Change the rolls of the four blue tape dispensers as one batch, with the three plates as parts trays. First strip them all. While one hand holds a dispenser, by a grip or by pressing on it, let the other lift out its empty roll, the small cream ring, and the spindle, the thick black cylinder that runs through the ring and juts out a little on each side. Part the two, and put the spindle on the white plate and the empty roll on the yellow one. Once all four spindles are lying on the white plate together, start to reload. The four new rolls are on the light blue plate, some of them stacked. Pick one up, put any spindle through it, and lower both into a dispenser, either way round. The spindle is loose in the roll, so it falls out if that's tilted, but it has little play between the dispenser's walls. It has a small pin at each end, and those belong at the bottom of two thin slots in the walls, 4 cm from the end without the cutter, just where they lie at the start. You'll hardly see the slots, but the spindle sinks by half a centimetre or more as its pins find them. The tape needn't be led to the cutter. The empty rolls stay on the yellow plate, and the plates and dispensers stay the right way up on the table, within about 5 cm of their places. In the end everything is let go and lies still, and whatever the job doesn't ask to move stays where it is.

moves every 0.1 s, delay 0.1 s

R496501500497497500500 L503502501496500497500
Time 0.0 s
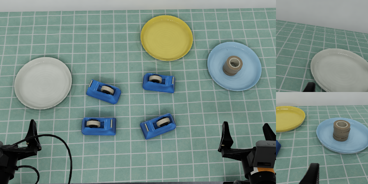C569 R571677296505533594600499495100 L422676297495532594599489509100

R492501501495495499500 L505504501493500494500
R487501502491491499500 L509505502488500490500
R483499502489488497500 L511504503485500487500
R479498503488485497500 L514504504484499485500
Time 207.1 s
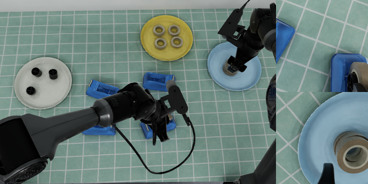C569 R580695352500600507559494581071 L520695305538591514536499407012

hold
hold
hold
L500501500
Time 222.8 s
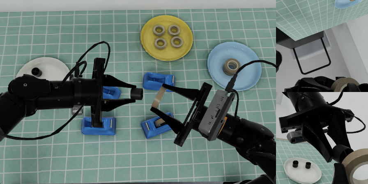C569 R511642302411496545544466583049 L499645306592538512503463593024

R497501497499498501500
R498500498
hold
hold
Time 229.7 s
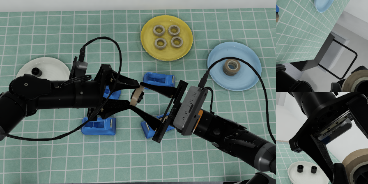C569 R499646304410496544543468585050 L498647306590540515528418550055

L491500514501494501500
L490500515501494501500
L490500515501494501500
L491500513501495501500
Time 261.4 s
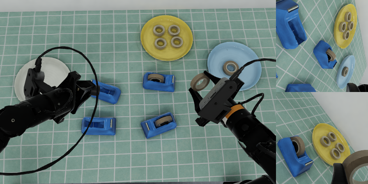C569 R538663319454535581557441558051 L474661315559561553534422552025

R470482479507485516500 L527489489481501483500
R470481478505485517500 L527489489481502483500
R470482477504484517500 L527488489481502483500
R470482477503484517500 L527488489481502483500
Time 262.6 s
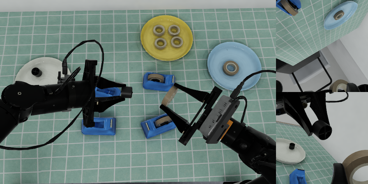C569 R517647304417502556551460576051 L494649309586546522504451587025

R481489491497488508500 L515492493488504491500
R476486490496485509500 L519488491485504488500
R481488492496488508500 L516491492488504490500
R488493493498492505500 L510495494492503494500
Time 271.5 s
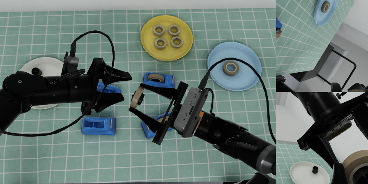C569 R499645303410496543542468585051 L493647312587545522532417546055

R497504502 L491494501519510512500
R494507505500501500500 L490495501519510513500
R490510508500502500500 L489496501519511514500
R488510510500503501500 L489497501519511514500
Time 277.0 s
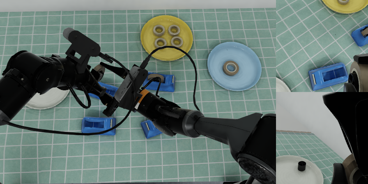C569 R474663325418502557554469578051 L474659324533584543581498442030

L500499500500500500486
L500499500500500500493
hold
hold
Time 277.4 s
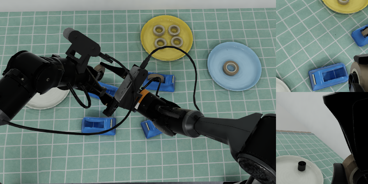C569 R474663325418502557554469578051 L474659324533584543581498442017

hold
L500499500500500500489
L500499500500500500489
L499499500500500500495
L499499500500500500495
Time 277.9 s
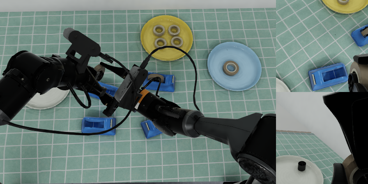C569 R474663325418502557554469578051 L474659324533584543581498442011

L499499500500500500495
hold
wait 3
R500500500500500500522
R500500500500500500522
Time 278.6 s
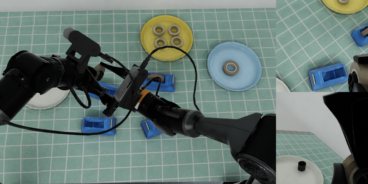C569 R474663325418502557554469578060 L474659324533584543581498442011

R506500496501500500512
R512500492
R520502488500501498500
R524505485499501496500
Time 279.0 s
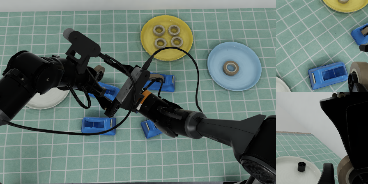C569 R477661323418502557554469578071 L474659324533584543581498442011

R533509491498503490500 L501501501500502500490
R540514497497505485500 L501503502499504500490
R535516501497505485500 L501504502499504500490
R535519504496506484500 L502508502499507501490
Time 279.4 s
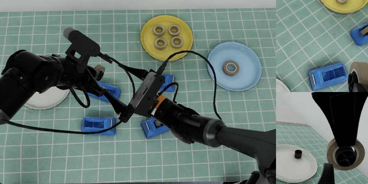C569 R487662321421510561554464576071 L474659324535584542580497439011

R538521506495507483500 L502511502498509502490
R534519506495506485500 L502511502498509502490
R536521507494507485500 L502512502498510502490
R539522509494508484500 L502513502498512502490
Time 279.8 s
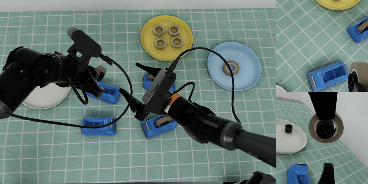C569 R498665324428524566554459574071 L474662325537585537574498432011

R534520507495506485500 L502512502498511502490
R535520508493507485500 L503513502498511502490
R538521509492508484500 L503513502498512502490
R533518508493507486500 L502512501498510502490
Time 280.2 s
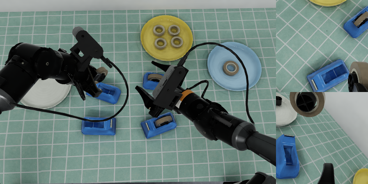C569 R510670327439539569552454572071 L475666326540586531564498423011

R534517509492507487500 L502512502498511502490
R537516511491508487500 L502514502498512503490
R531513510492507489500 L502512501498510502490
R532515510491506488500 L502513501498511502490
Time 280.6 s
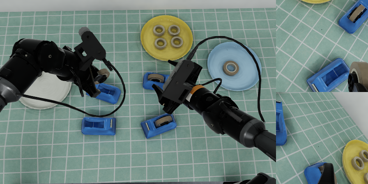C569 R521674330451552570553454571071 L475669327541588525554499416011

R535516511490506486500 L502513501498512502490
R530514509491505488500 L502511501498510502490
R531517509489505488500 L502512501498511503490
R535520511487506487500 L502514501498512503490
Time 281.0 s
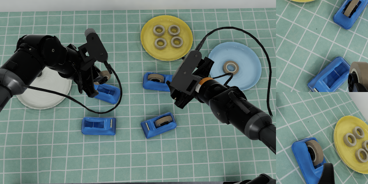C569 R530677334463563568551453572071 L476672328542589519544499410011

R529517509488505490500 L501512500498510502490
R531518508486506490500 L501513500498511502490
R534520510484507490500 L501514501498512503490
R528518507487505492500 L501511500499510502490
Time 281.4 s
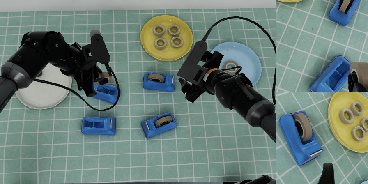C569 R540680338475575561551456574071 L476676329542590514533500405011

R530519507485505492500 L501513500498511503490
R534520509483505491500 L501514500498512503490
R528517507486505492500 L501512500498510503490
R530518507485505493500 L501513499499511503490
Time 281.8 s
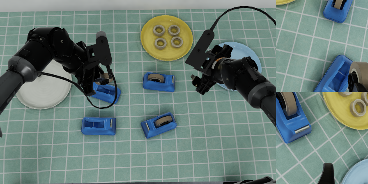C569 R550684342485585551552463577071 L477679330541591509521500402011

R534519508482505493500 L501514499499512503490
R529517506485504494500 L500513499499511503490
R531518505483503495500 L499514499499511503490
R534520507481503495500 L499514500499512504490
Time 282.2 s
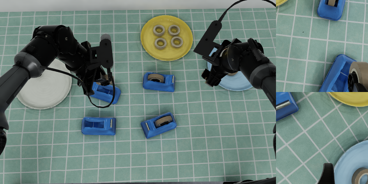C569 R560688346494593537555473579071 L477683331540592504509501400011

R530518506484503496500 L499512500499511504490
R530519505483503497500 L499513499499511504490
R529519505483503498500 L499513498499511504490
R529518505483503498500 L500513497499511503490
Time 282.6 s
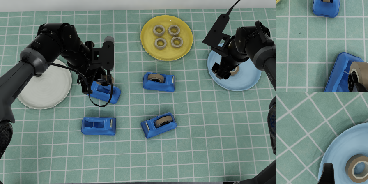C569 R569692350498597524556482580071 L477685332537593501499501400011

R520515500488502499500 L500510496498508503490
R516514499489501499500 L500509496498507502490
R514514499490501500500 L500508496499507502490
R514514500490501500500 L500509496499507502490
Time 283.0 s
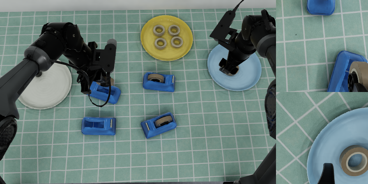C569 R574695353499599514558489581071 L477687332536593498492501400011

R513513498490501500500 L500508496499506503490
R511512497491500500500 L500507496499505503490
R510511497492500500500 L500507496498505502490
R509511497493500500500 L500507496498505502490
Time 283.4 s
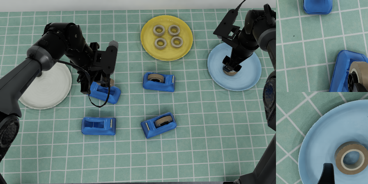C569 R578698354499600507559495581071 L477689332535594497487502401011

R509510497493500500500 L499507496498504502490
R508510497493500500500 L499506496498504502490
R507508496494500500500 L499505496499503502490
R505507495495500500500 L499504495499502502490
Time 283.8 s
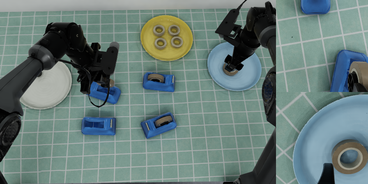C569 R579699355499600504559498581071 L477690332534594496484502401012

R503506495496500500500 L500504495
R503505495496500500500 L500504495
R503505495497500500500 L499504496
R503505495497500500500 L499503497
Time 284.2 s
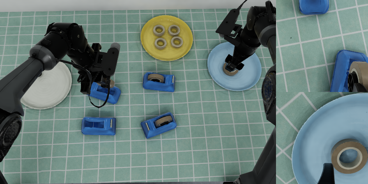C569 R580699355499600503559498581071 L477690332534594496483502401012

R502505495 L499503497
R501504496 L499502497
R501503497 L499502498
R500502497
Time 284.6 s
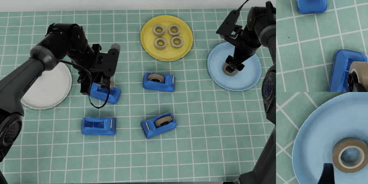C569 R580700354499600501559500581071 L477690331533594495483501402012

R500501498
hold
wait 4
L500503500500504500490
L501506500500507500490
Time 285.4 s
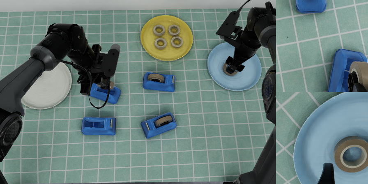C569 R580701353499600501559500581071 L477691331533594494482500402012

L501508501500509500490
L501505502500507500490
L502503503501507499490
L502503504502508499490
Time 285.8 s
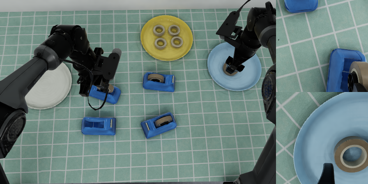C569 R580701353499600501559500581071 L476694330531594490474498403012

L502503504502509499490
L502501504502506499490
L502499504502503499490
L502497504
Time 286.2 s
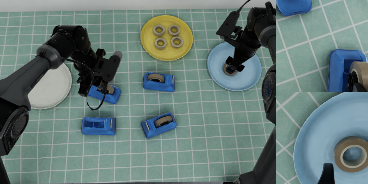C569 R580701353499600501559500581071 L476696330531594488468498405012

L502497504
L502497504
L502497504
L502497504
L501498503
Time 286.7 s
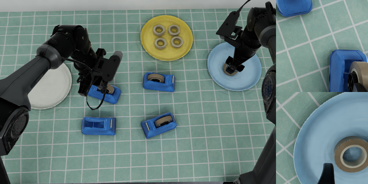C569 R580701353499600501559500581071 L477695331531594488467499406012

L501499502
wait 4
L501500501
L502501502
L501506502
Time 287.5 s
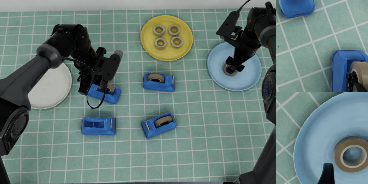C569 R580701353499600501559500581071 L477695332532594489467500406012

L501510500
L500509500
L500509498
L500510498
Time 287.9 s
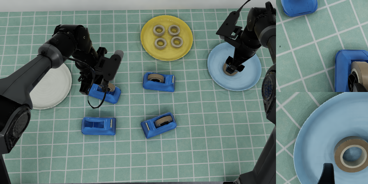C569 R580701353499600501559500581071 L477697332532594490467501406012

L500513497
L499513497
L500515497
L501518497
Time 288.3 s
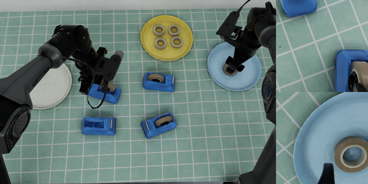C569 R580701353499600501559500581071 L477697332532594490466501406012

L501517497
L500517496
L500517496
L500517496
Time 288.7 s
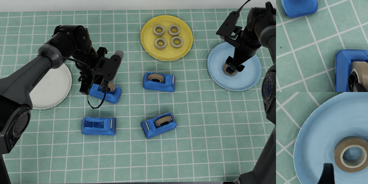C569 R580701353499600501559500581071 L478697333532594490466502406012

L500517496
L500517496
L500517496
L500517496
L499517496
L499516496
L500517496
L500517496
L500517496
L499517496
L499512497
L498508498
L498506498499499501490
L498503499
L498502499
L498501499
L499500500
L499499500
L498497500
L498496499498500500490
L498495498
L497495496
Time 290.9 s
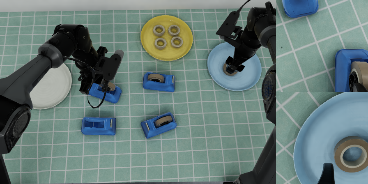C569 R580701353499600501559500581071 L478696333532594490466502406012

L497496496
L497497497
L497497497
L498497497
L498497497
L498497497
L498497498
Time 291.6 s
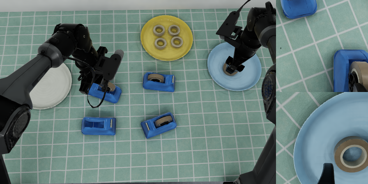C569 R580701353499600501559500581071 L477696332532594489465501406012

L498498498
hold
hold
hold
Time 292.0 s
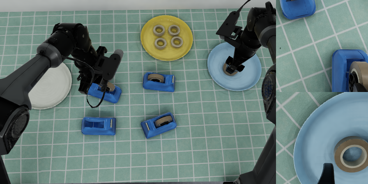C569 R580701353499600501559500581071 L477695332532594489465500406012

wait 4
L502501500
L504501500
L504502500
L503502501
L502504501499501501490
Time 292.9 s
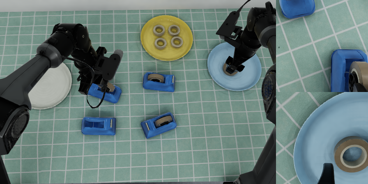C569 R580701353499600501559500581071 L477695332532594489466500406012

L502505501
L503506502
L503505502
L503505503
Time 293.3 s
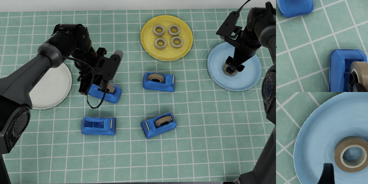C569 R580701353499600501559500581071 L477696331531594487466498406012

L503505503500501500490
L503506503
L503506503500501501490
L503505504
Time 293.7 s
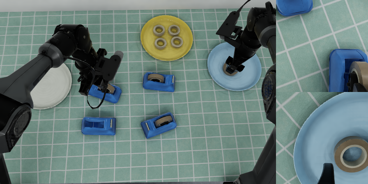C569 R580701353499600501559500581071 L477697331531594487466498406012

L503505503
L503505502
L503504502
L503504502
L503504502
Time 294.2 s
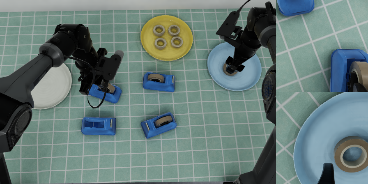C569 R580701353499600501559500581071 L477697332531594487467498406012

L502504501
hold
L500499502
L500498502
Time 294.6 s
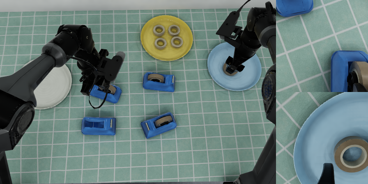C569 R580701353499600501559500581071 L478699332530594486466497406012

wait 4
L500501501501499499490
L501504501
L500506500502499498490
L500507498502499498490
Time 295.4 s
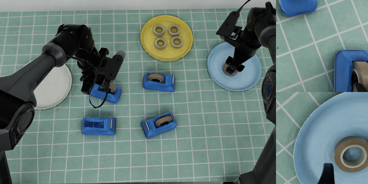C569 R580701353499600501559500581071 L478700333531594488467499406012

L500508497502499498490
L500506498503499497490
L500504497502499498490
L501501497
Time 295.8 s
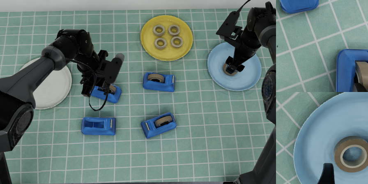C569 R580701353499600501559500581071 L478702333532594491467502406012

L500500498
L500500498
L500500498
L500500498
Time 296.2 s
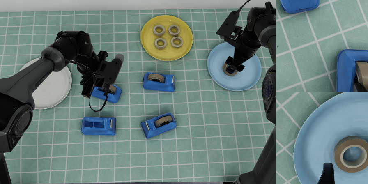C569 R580701353499600501559500581071 L478702332532594492468503405012

hold
hold
hold
hold
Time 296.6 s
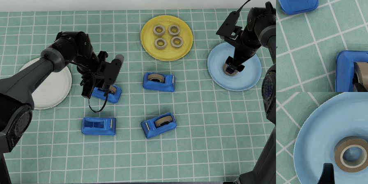C569 R580701353499600501559500581071 L478702332533594491468503405012

L500500500500500500514
L500500500500500500513
L495490501500499500509
L490479501
L488476501502493500500
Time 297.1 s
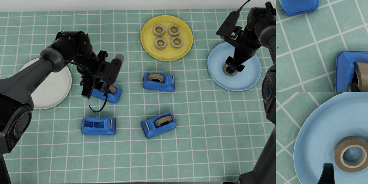C569 R580701353499600501559500581072 L478699332533594492468504405023

L487477502505486501500
L485484503506480501523
L481491503506477501523
L479495504506476501510
